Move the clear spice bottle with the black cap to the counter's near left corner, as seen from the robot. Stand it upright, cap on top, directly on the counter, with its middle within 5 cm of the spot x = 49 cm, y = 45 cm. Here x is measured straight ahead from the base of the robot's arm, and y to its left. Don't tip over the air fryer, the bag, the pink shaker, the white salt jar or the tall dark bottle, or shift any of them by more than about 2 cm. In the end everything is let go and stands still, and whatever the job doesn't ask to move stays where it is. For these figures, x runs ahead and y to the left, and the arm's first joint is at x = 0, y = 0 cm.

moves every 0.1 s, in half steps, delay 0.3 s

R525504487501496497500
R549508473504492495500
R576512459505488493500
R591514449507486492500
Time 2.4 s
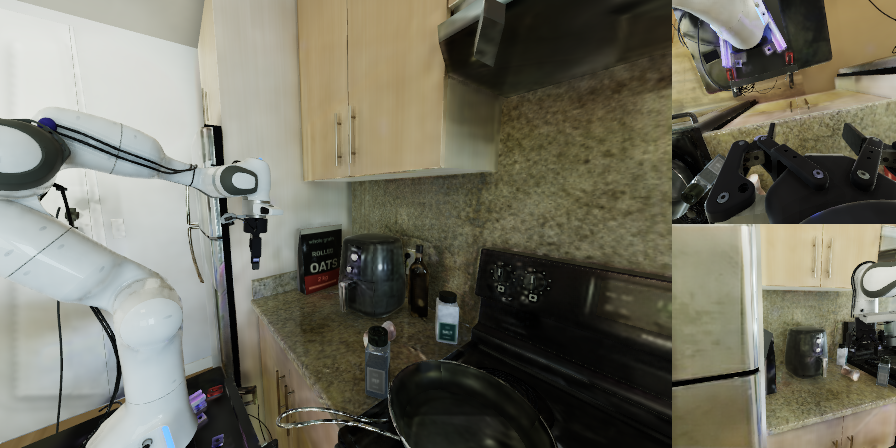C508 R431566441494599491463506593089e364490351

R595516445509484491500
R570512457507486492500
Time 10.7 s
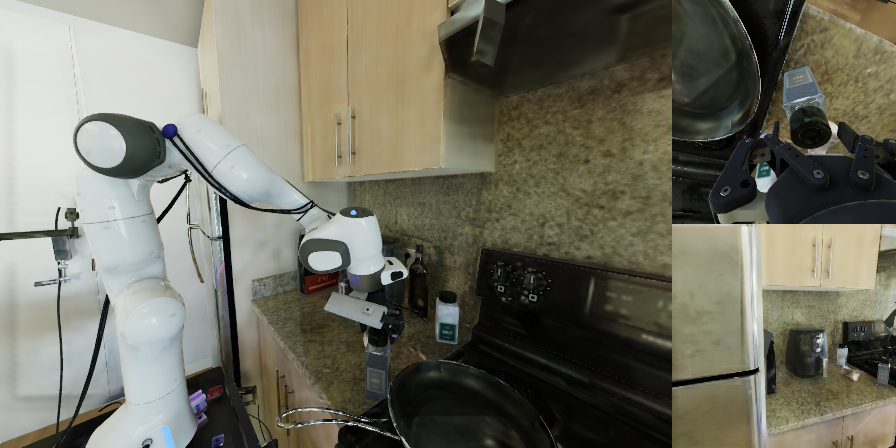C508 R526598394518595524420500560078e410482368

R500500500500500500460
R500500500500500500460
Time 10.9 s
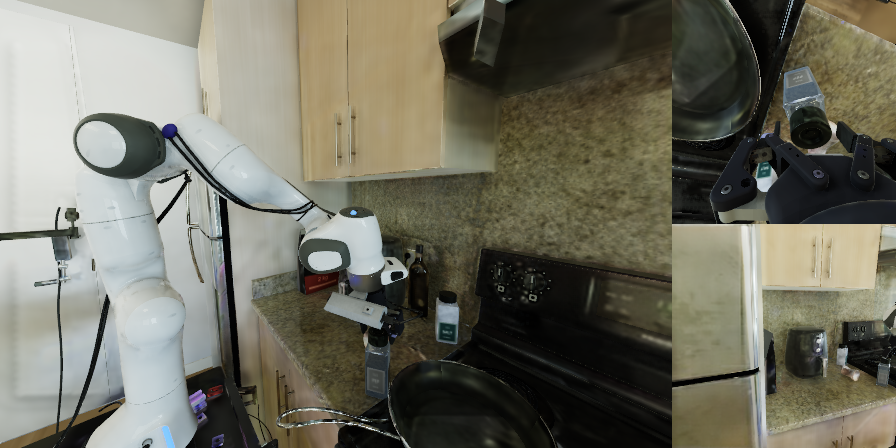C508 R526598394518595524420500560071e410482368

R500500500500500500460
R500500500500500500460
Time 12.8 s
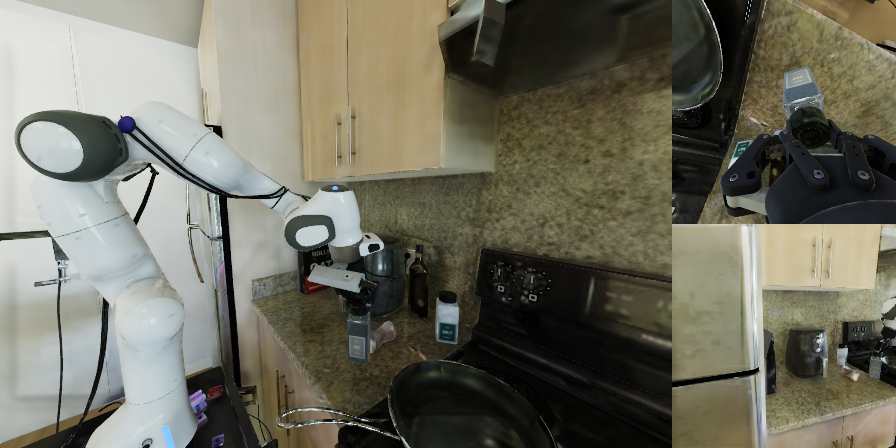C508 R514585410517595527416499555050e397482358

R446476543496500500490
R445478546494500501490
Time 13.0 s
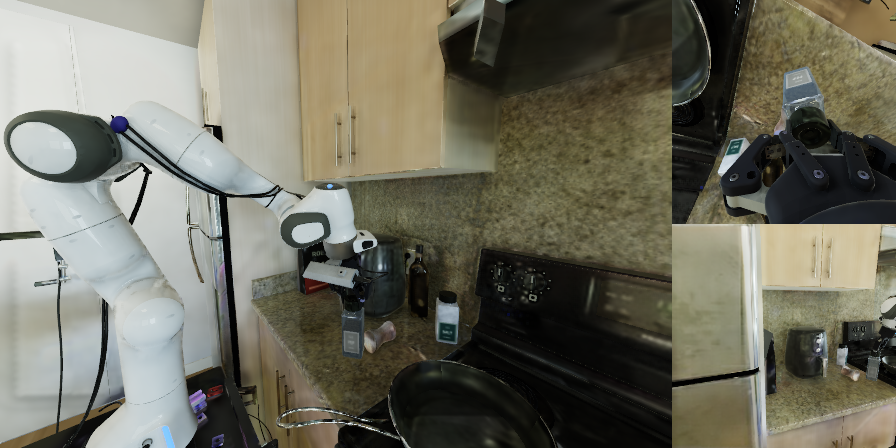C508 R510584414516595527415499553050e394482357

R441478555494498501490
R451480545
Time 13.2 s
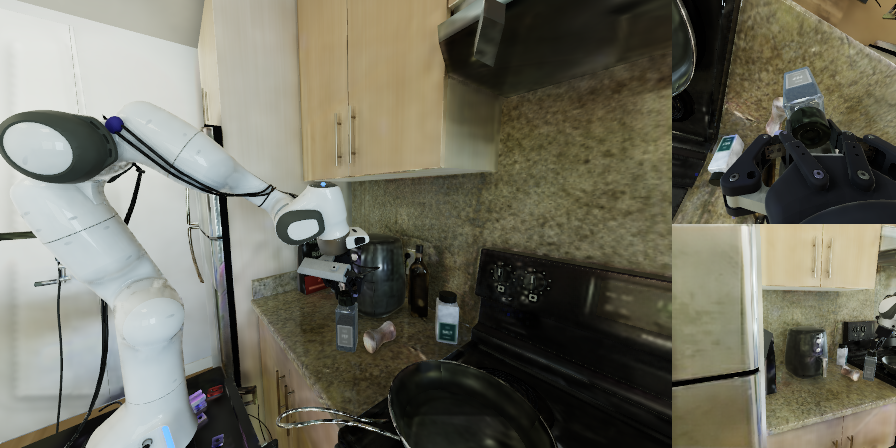C508 R506582419516595528415499552050e392482356

R450482552496500500490
R450484555496500500490
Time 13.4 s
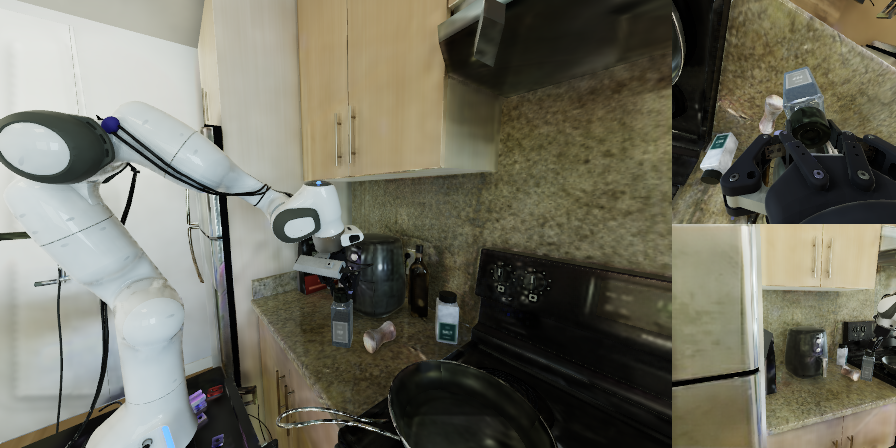C508 R502581423515595528414499551050e390482355

R443484565496498500490
R451484554
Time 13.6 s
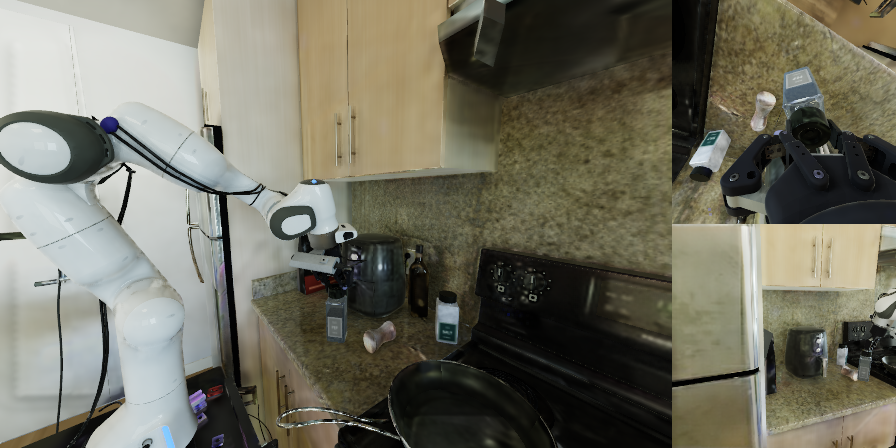C508 R498581427515595528413499550050e389483355

R451484559496500500490
R450484561496500500490
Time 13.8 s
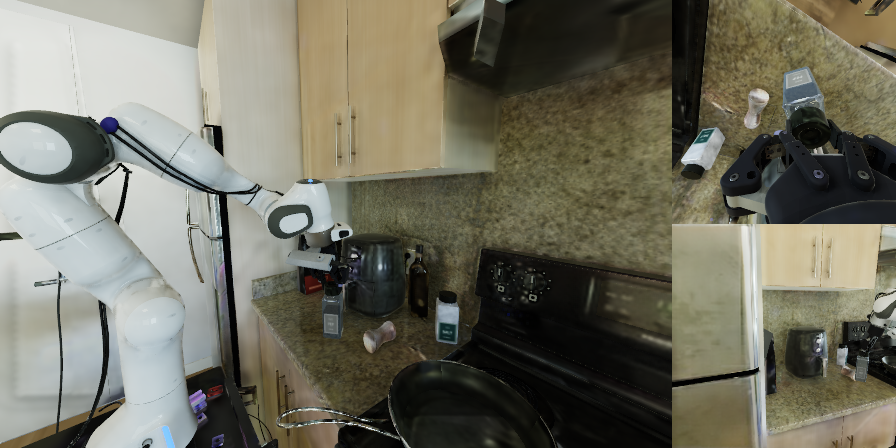C508 R495580432514595528412499548050e388483355

R445484568496500500490
R455486557
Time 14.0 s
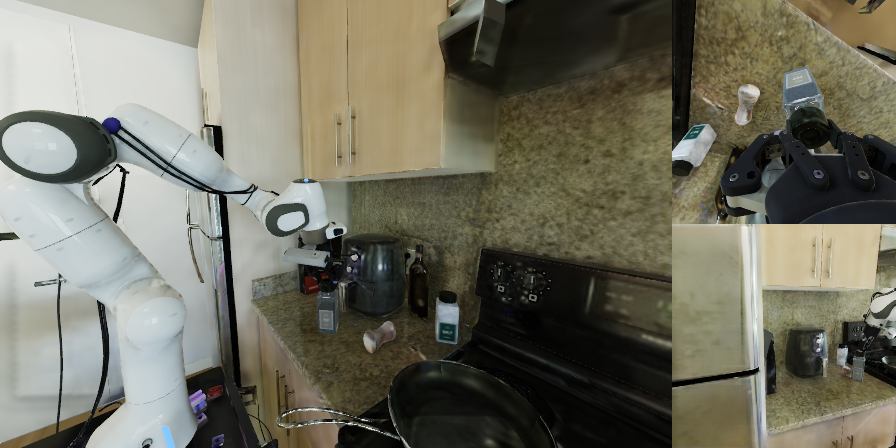C508 R491580437514595528412499547050e388483355

R452486560498500501490
R452486565498500501490
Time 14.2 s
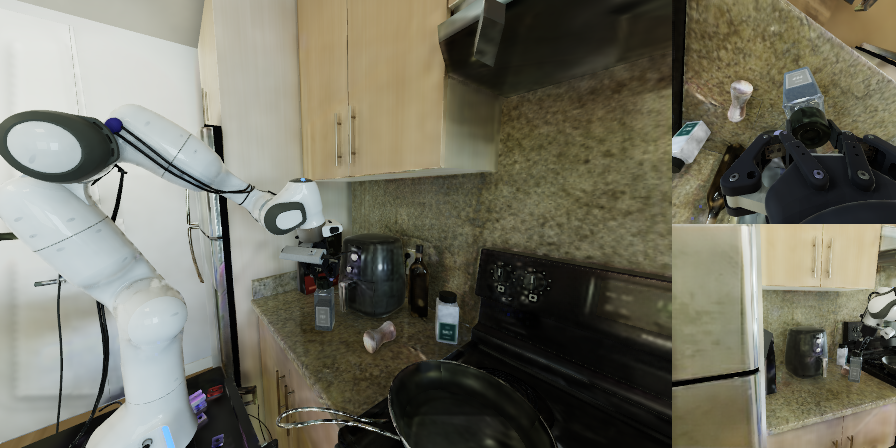C508 R488579441514595528411500545050e387483355

R448486574498498501490
R457486565
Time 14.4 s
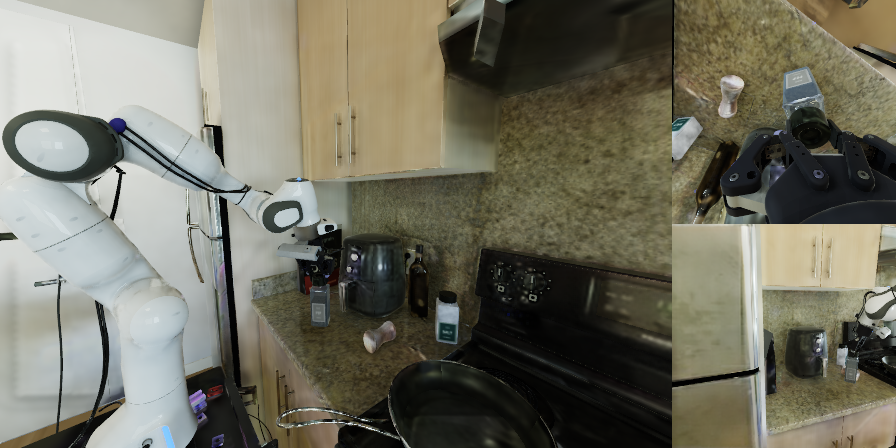C508 R484579446514595527410500544050e387483356

R459486570
R461486574500502500490
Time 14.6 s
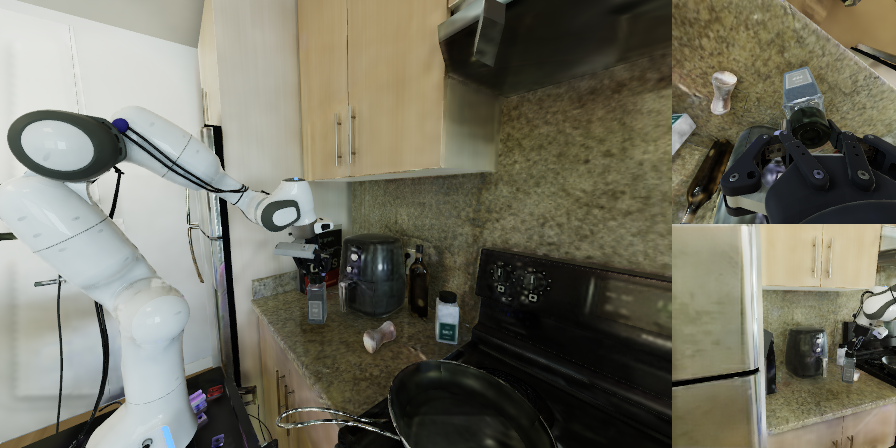C508 R480578451513595527409500542050e387482356

R459486586500500500490
R469488576
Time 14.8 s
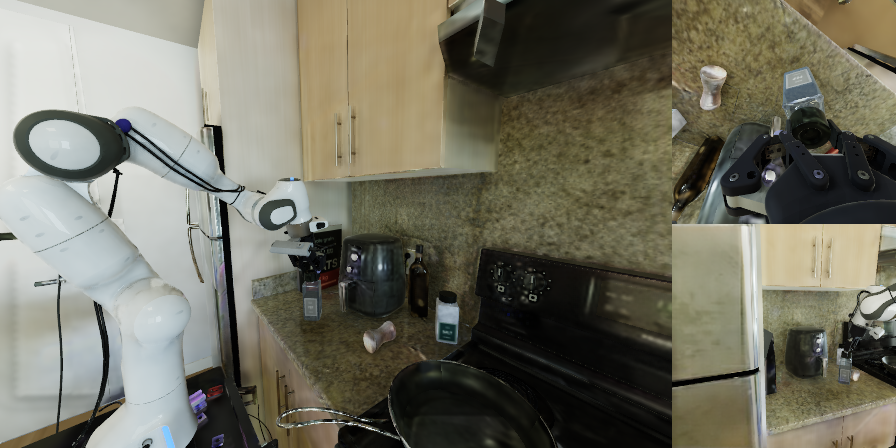C508 R476578455512595527409500541050e387482356

R468490582498500501490
R467490584
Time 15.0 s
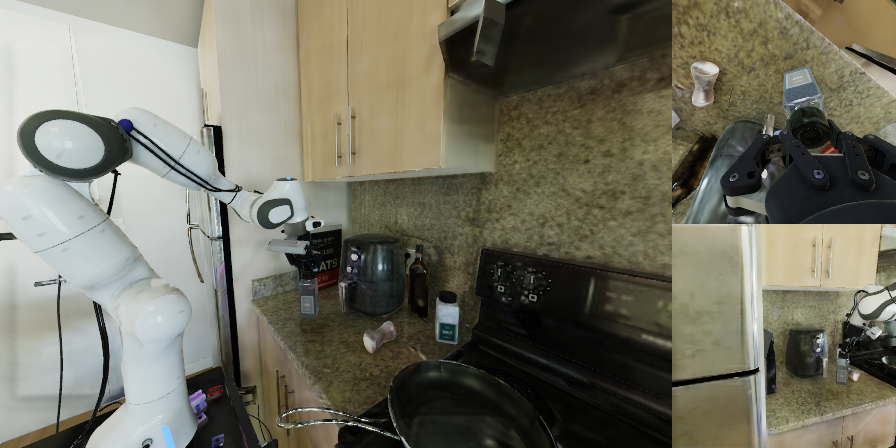C508 R472577459512595528408500540050e387482357

R461490594498500501490
R469492583
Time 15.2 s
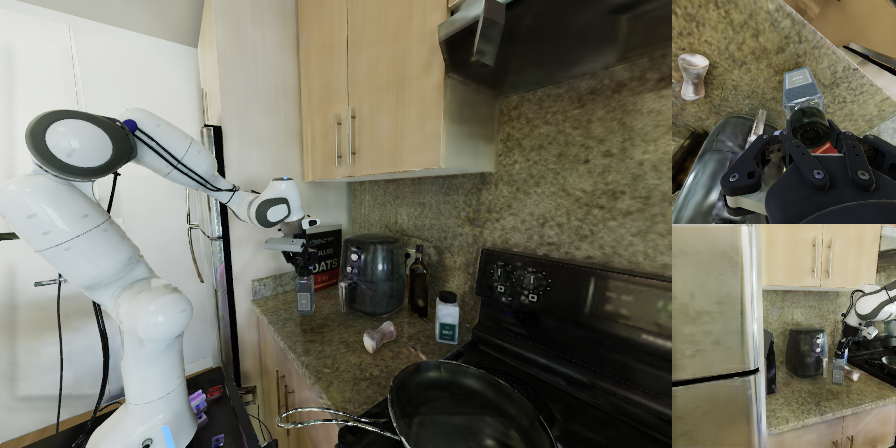C508 R469577464512595528408500538050e388482358

R468492586498500501490
R466494587499500503490
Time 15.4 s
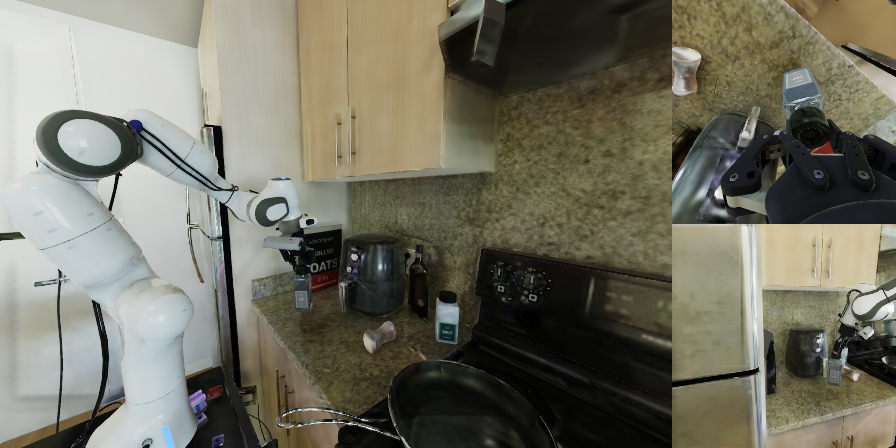C508 R466577469512595528407501537050e388482360

R460492597499500503490
R467494584
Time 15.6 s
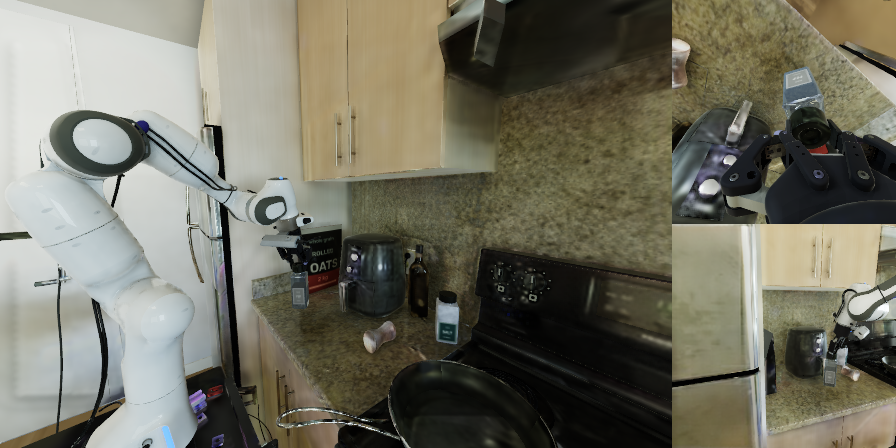C508 R462576474511595528406501535050e389481362

R464496588500500500490
R463496591
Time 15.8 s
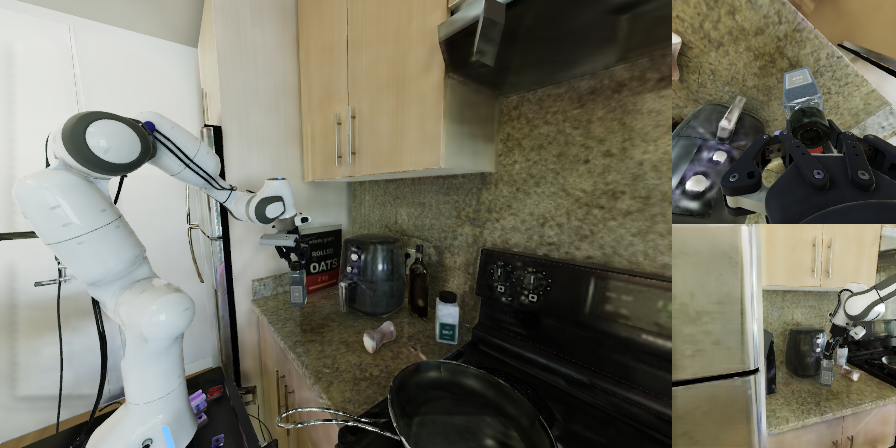C508 R459576479511595528406501534050e390481364

R458496598500500500490
R465496585
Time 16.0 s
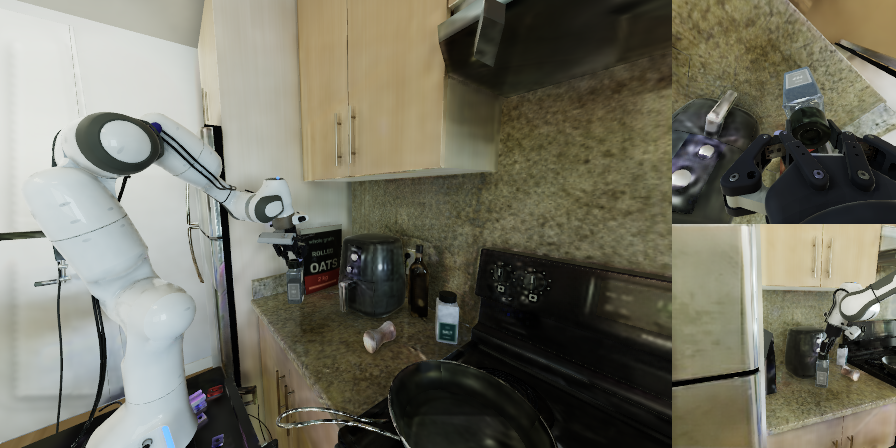C508 R456576484510595528405501533050e392481367

R464498588498500501490
R463500591498500501490
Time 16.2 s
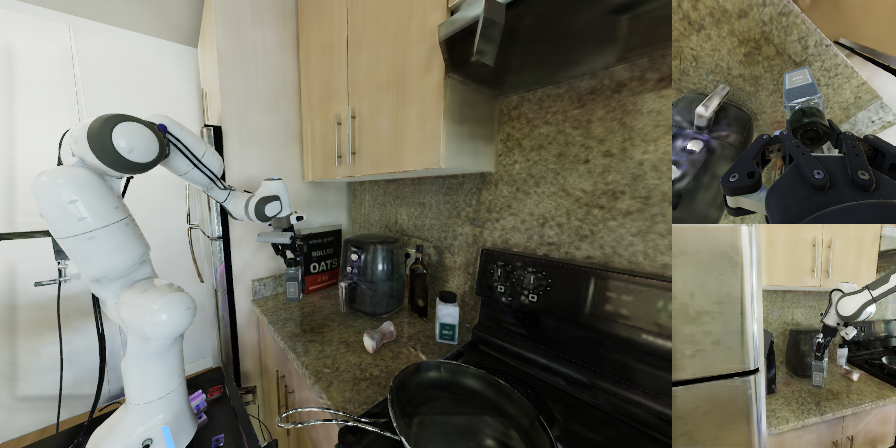C508 R453576489510595529405501531050e392480369

R458502598498498501490
R465502585
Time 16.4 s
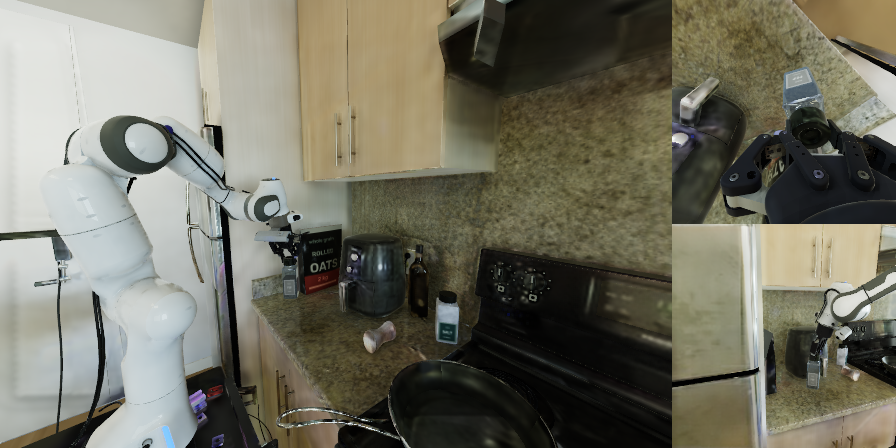C508 R449576494510595529405501530050e393480372

R464506588498500501490
R465510590497500499490
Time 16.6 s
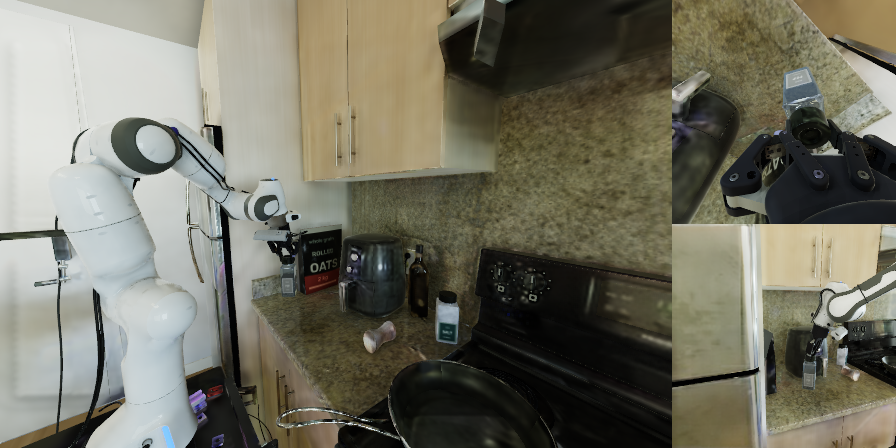C508 R446576499509595529404500529050e395480375

R462512596497498499490
R469512583
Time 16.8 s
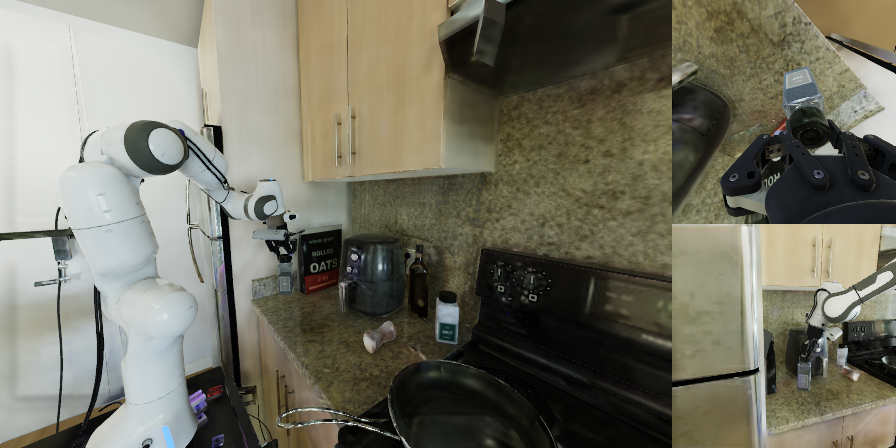C508 R442576504508595529404499527050e396480379

R466520587499500498490
R467526589499500498490
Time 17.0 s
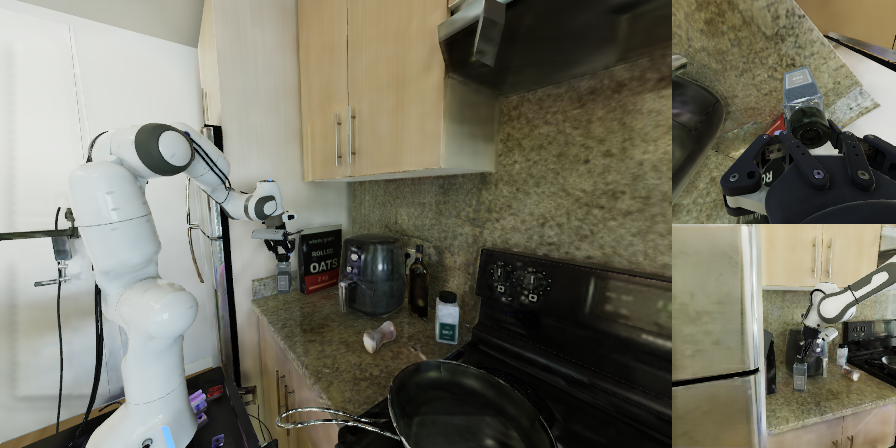C508 R439576509507595529403499526050e397481382

R461532594498500496490
R468528582
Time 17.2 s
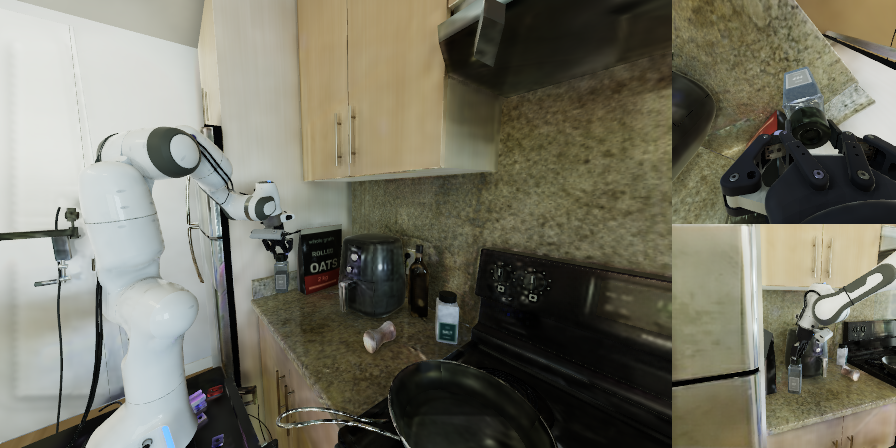C508 R436577514506595529403499524050e398481386

R469540581499500498490
R474548576
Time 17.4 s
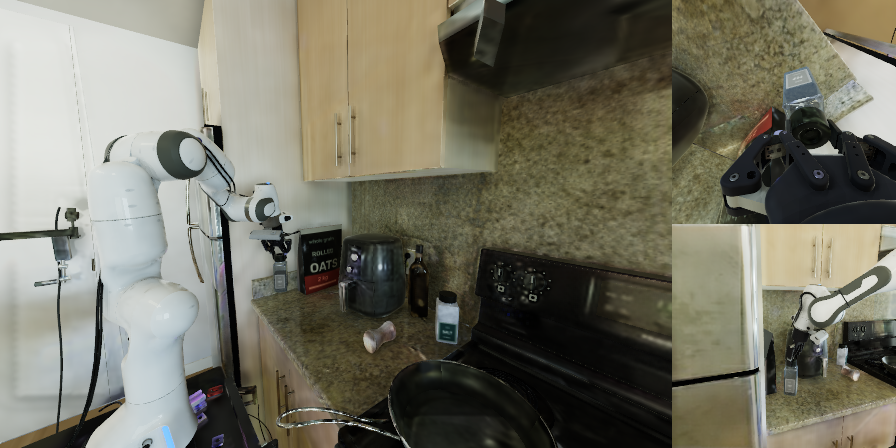C508 R433579519506595529403499523050e400482390

R477552573499500498490
R481542559
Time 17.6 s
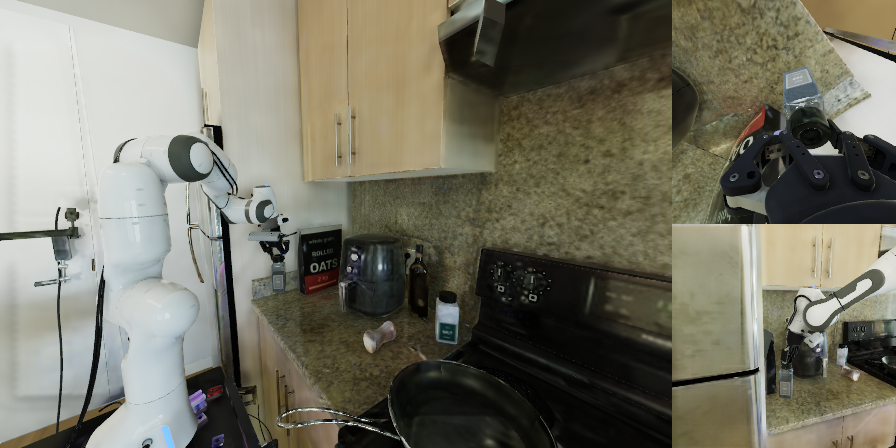C508 R430582524506595529402500522050e401483394

R487542549
R493538539
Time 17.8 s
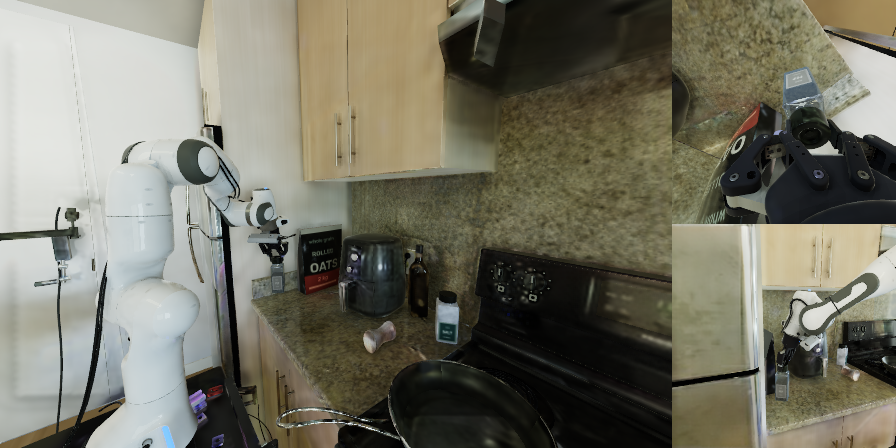C508 R427585527506595529402500520050e402484398

R497536533
R497534529
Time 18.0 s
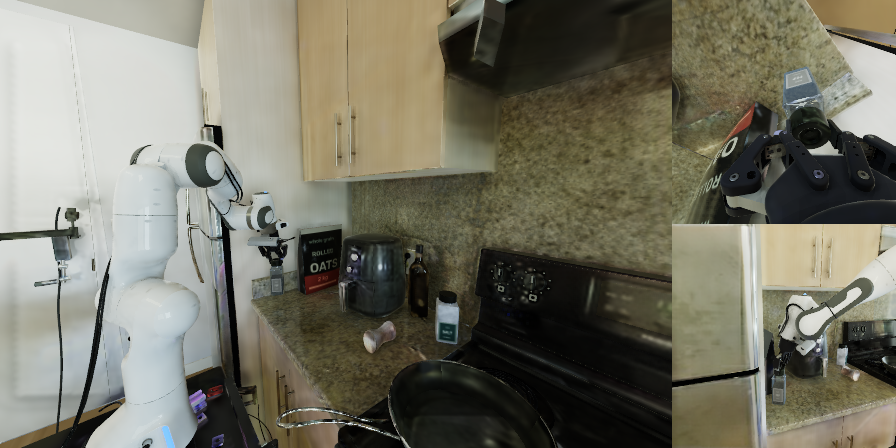C508 R426589530506596529402500519050e403486402

R498526526
R498522523
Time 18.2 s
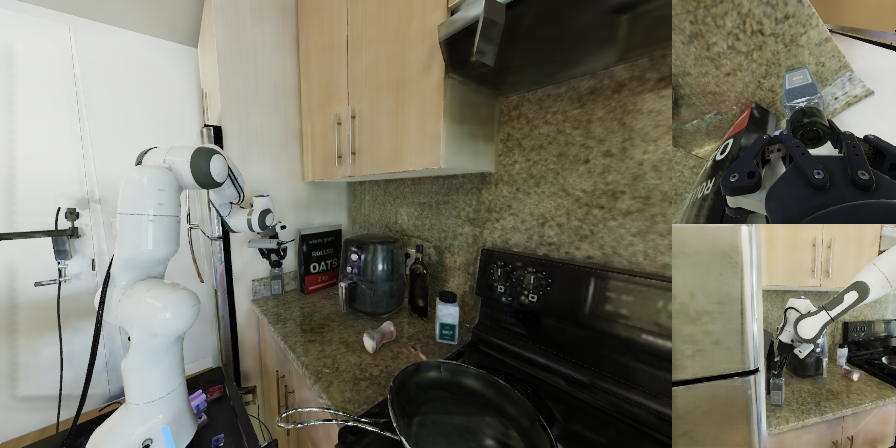C508 R425591532506596529402500519050e404487404

R499518521
R499518521
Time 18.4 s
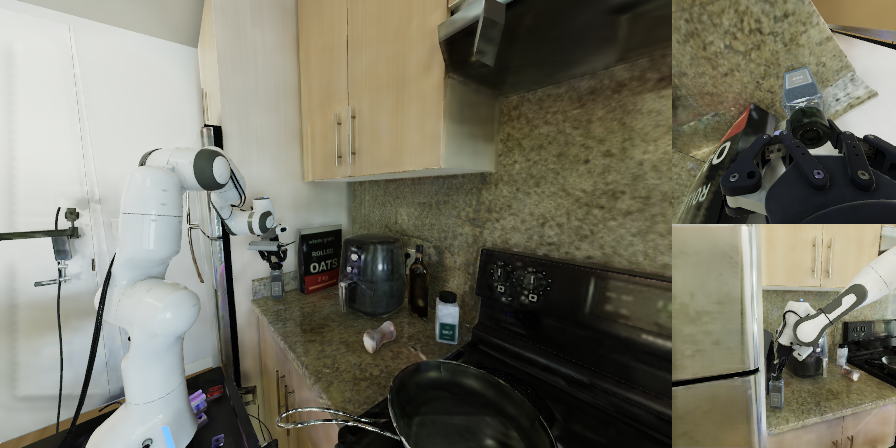C508 R425594533506596529402500519050e405487406

R498520519
R498520519
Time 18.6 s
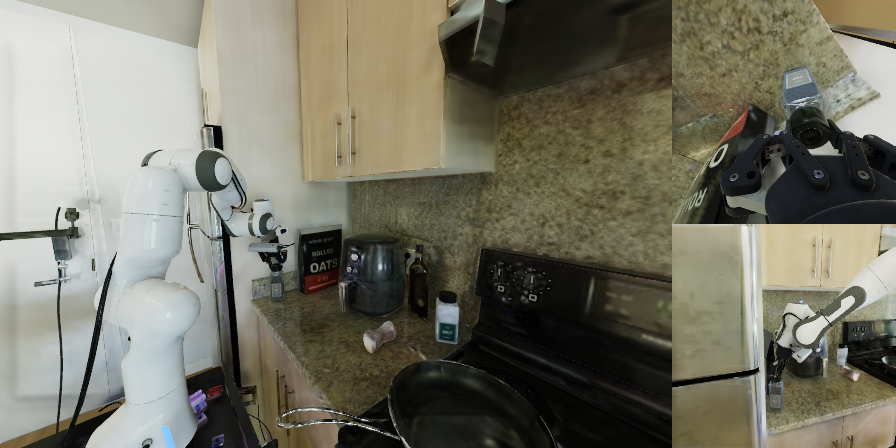C508 R425595533506596529402500519050e405488407

R499516516
R501510515
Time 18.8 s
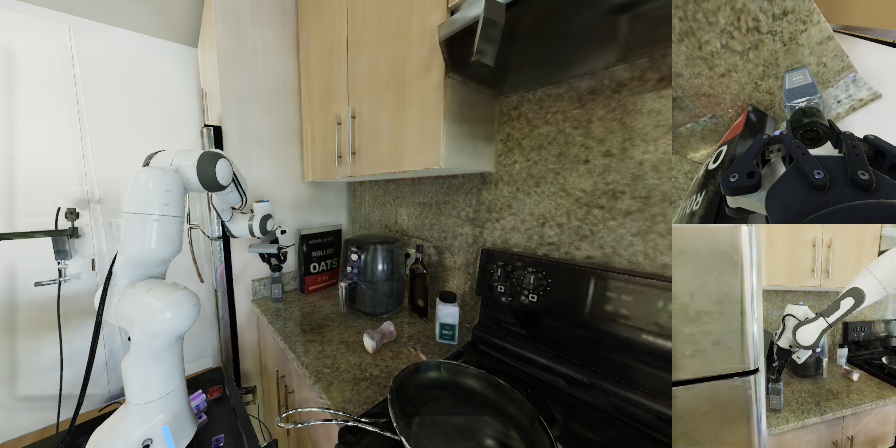C508 R425597533506596529402500519050e406488408

R500510513
R500510513
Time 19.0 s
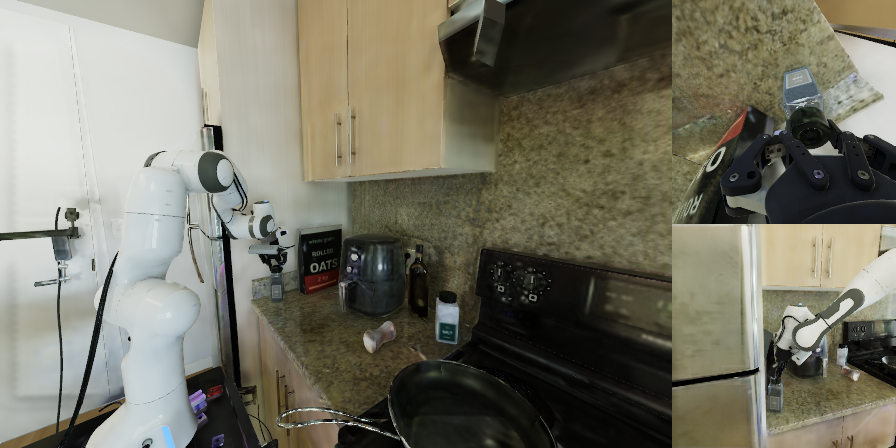C508 R424598534506596529402500519050e406488408

R500510513
R499510512
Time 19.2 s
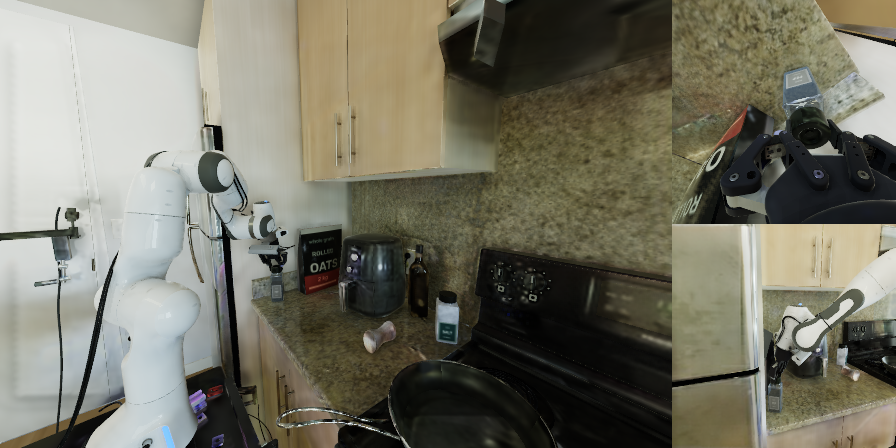C508 R424598534506595529402500519050e406488408

R500510509
R498510505
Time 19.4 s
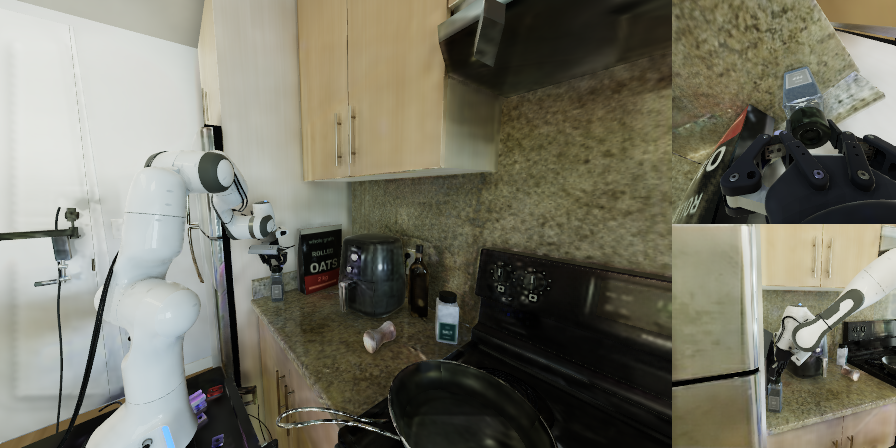C508 R425598534506595529402500520050e406489408

R498510501
R498510496
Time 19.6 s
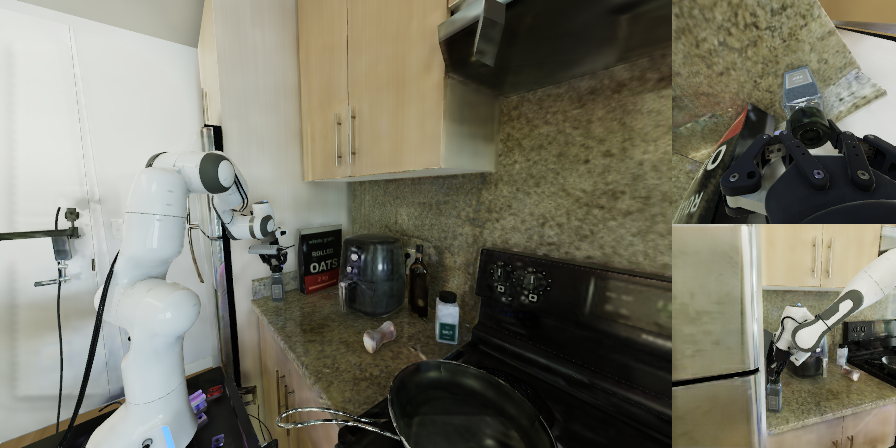C508 R425598535507595530402501521050e406489409

R497510495
R498510492
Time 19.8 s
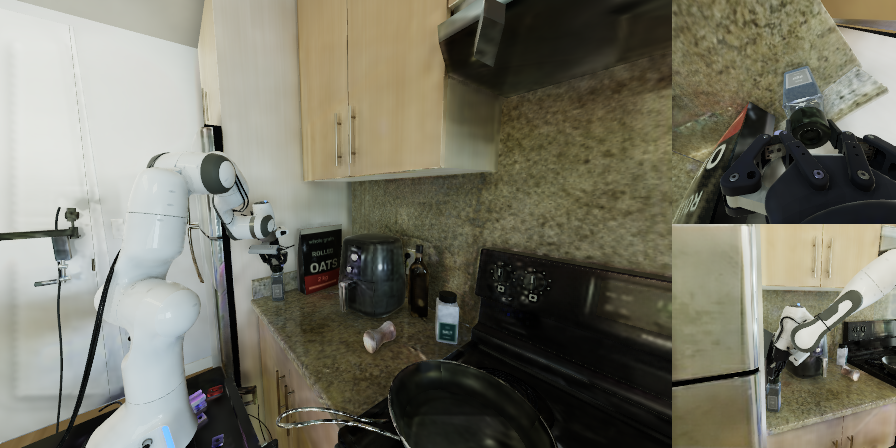C508 R425598536507595530402501521050e406489410

R498510492
R498510492496498502524
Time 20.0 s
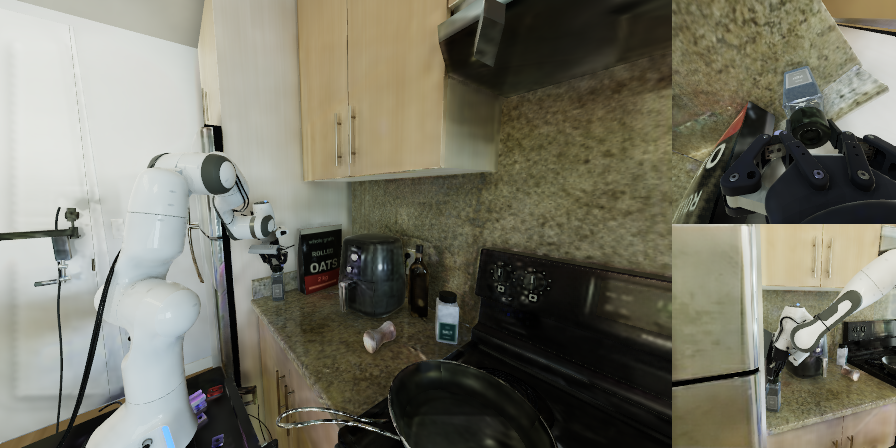C508 R425598537507595530402501522050e406489410

R498510492496498502524
R498510492496498502524
R498506492498498501517
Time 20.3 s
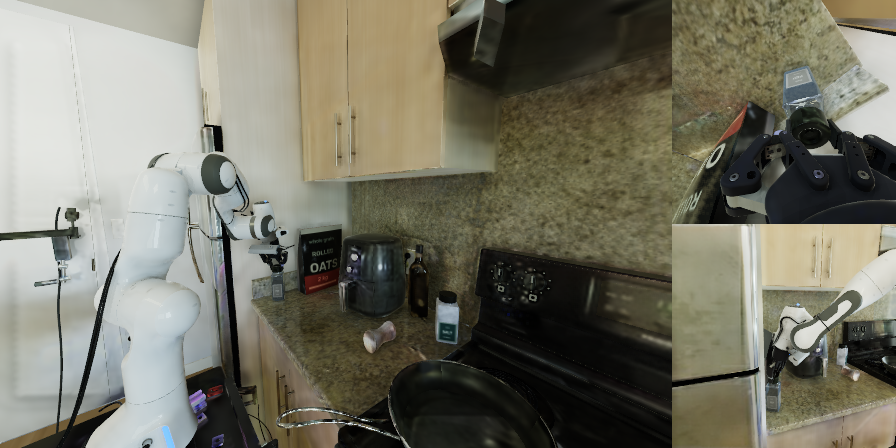C508 R425598537507595530402501522050e406489410

R502496495500500500509
R503488496
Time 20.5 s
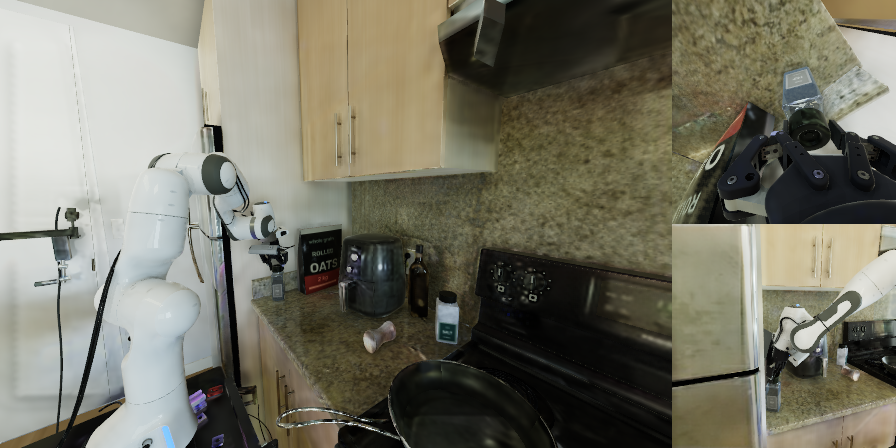C508 R425599536507595529402501521061e407490410

R503486496
R502486495
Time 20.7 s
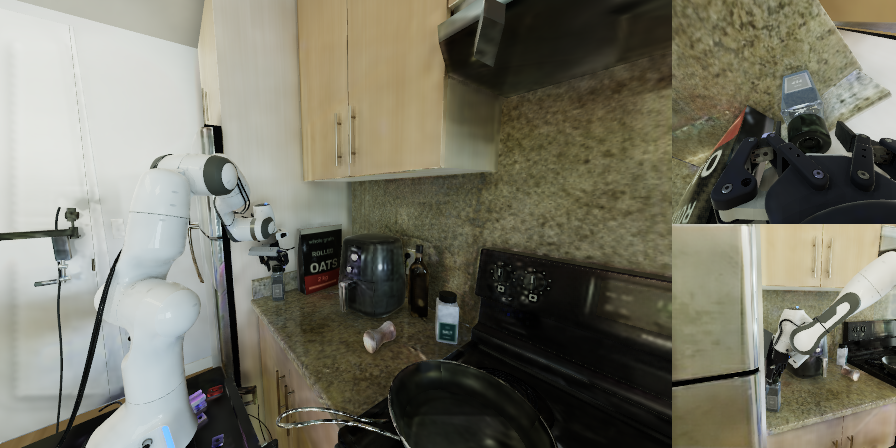C508 R424601536507596528402500521074e407490411

R502488495
R501492493
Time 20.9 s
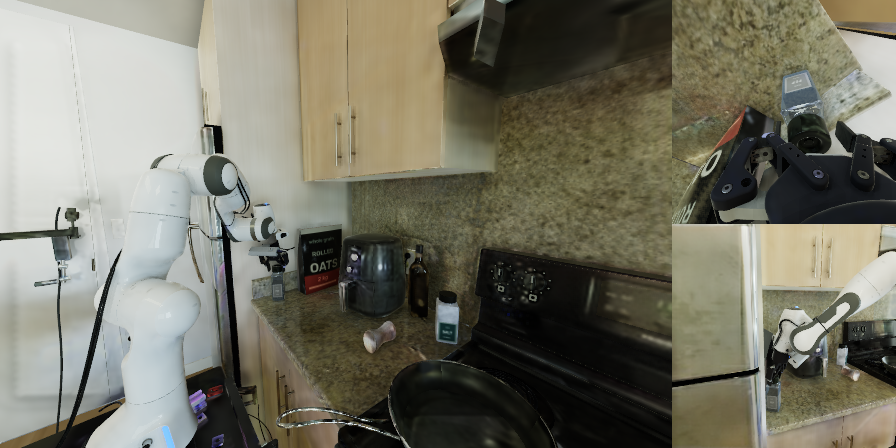C508 R424600536507596528402500521074e407490411

R501496493
R500502491
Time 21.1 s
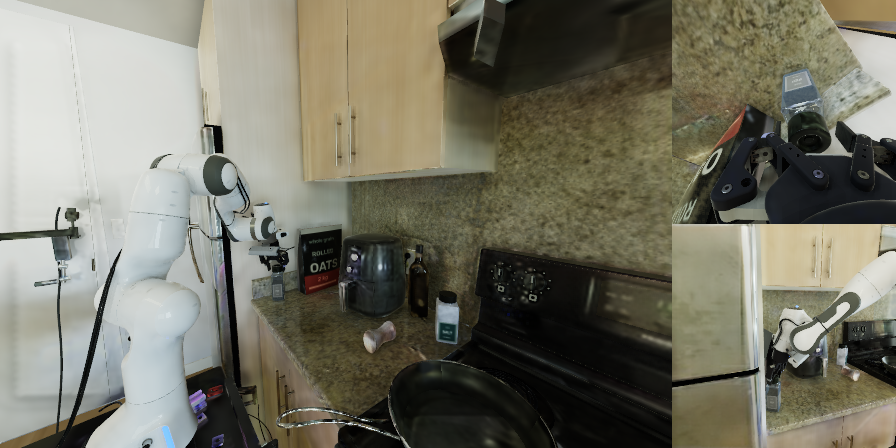C508 R424600536507595529402500521075e407490411

R496484484
R495462478
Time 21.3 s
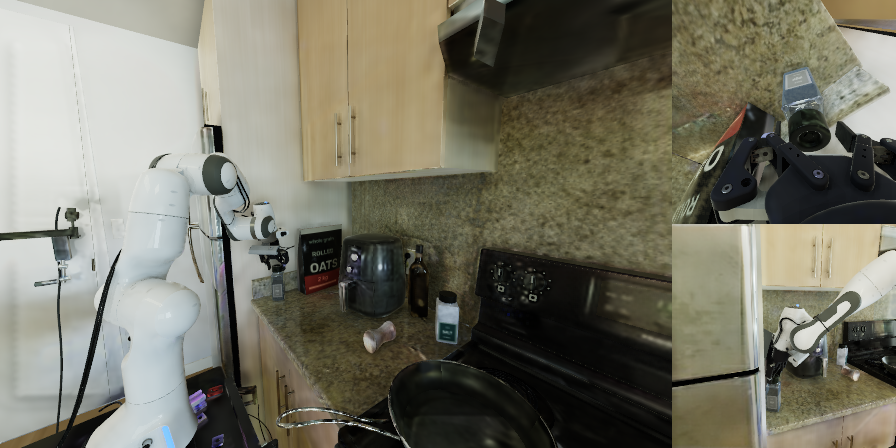C508 R425599537507595530402500522075e407490411

R492430471
R491406464
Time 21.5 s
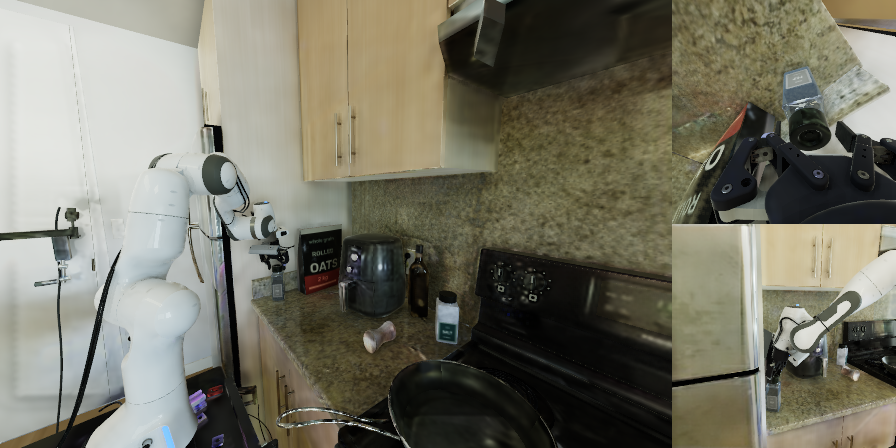C508 R425598537507595529402501522075e407490410

R490392458
R489388456
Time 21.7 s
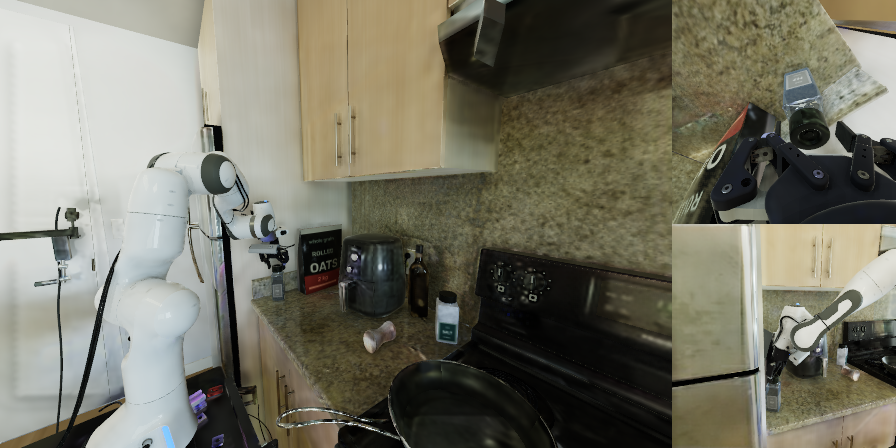C508 R425596536507595529402501522075e406489409

R491422464
R493458477
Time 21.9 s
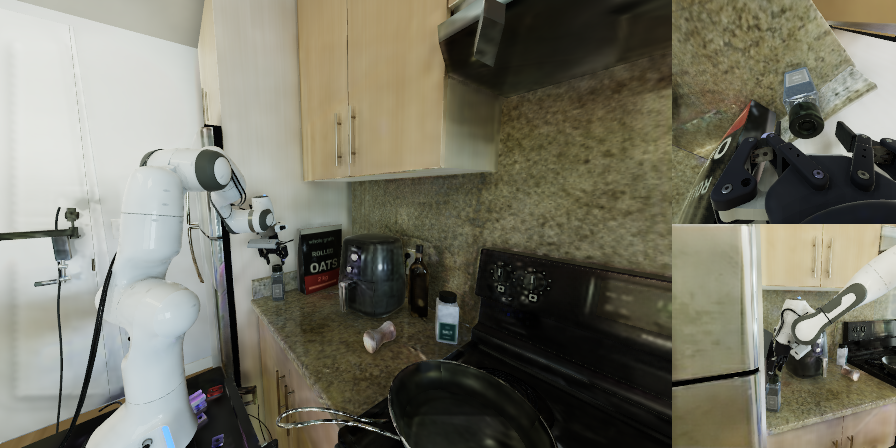C508 R424589534507595529402501522075e404487405

R495492487
R497510495
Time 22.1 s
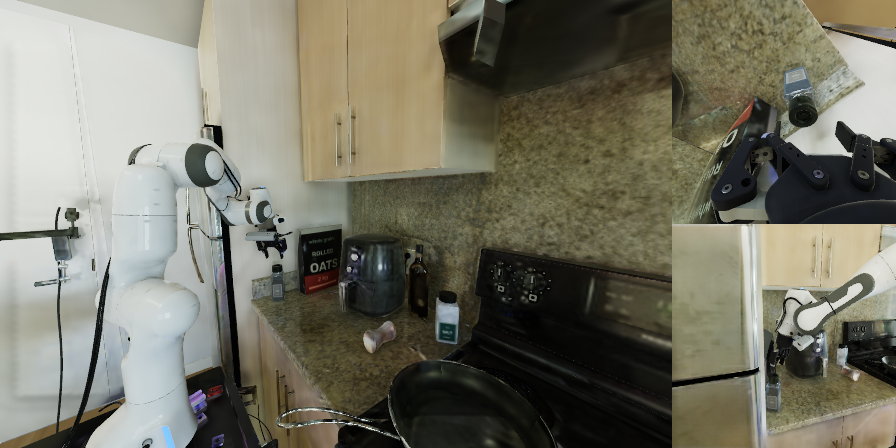C508 R424581531508595529402501522075e402485400

R499512498
R499508503
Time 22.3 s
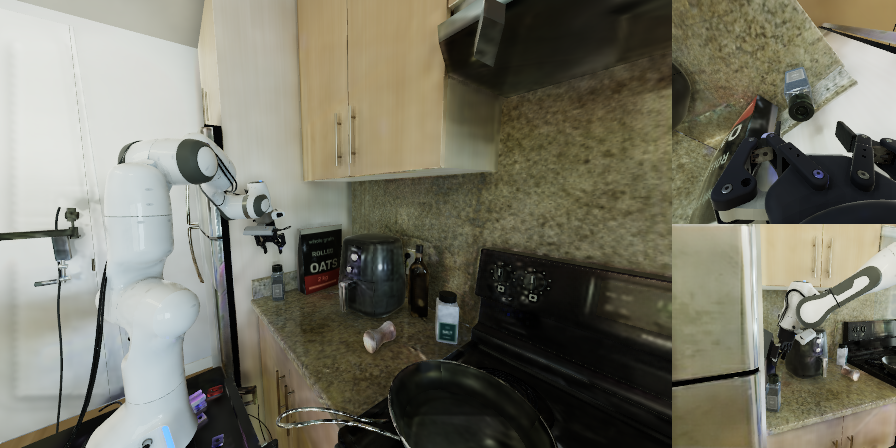C508 R423576529508595529402502522075e401484397

R500504504
R499502507
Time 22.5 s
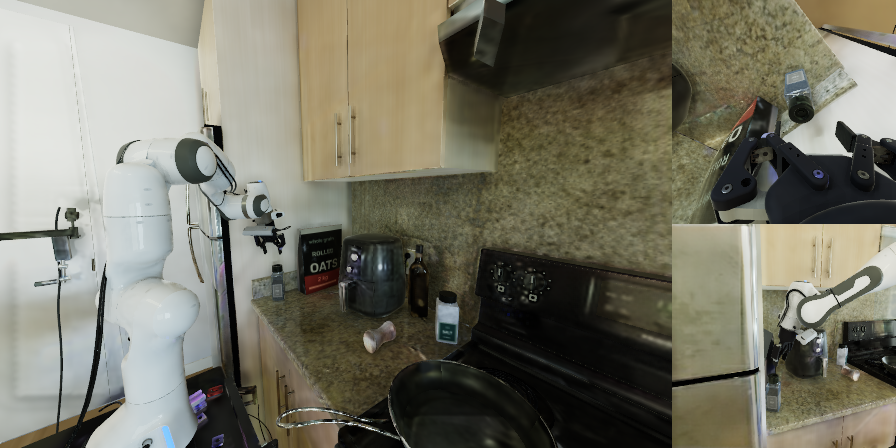C508 R423577529508595529402502522075e401483396

R499502507
R499502507
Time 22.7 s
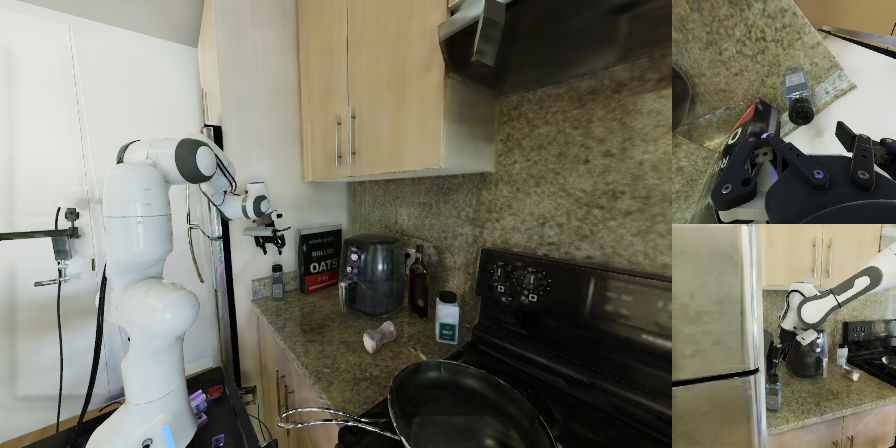C508 R423577528507596528402501522075e401483396

R499502507
R499502507
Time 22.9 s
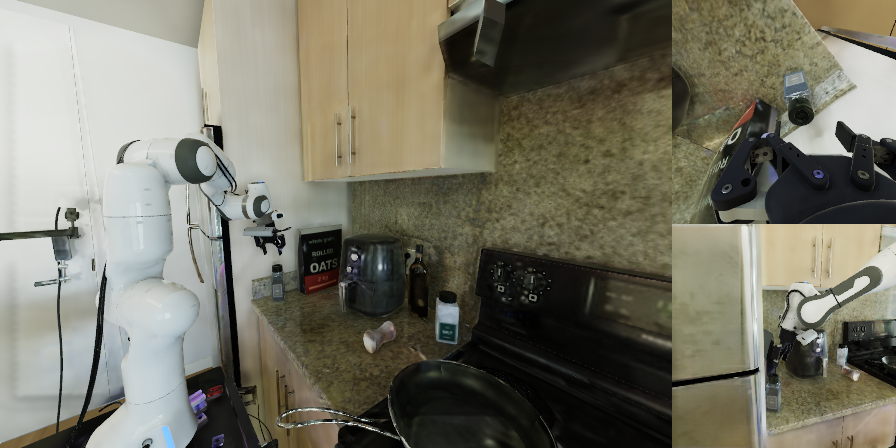C508 R423577528507596528402501522075e401483396

R500500504
hold
hold
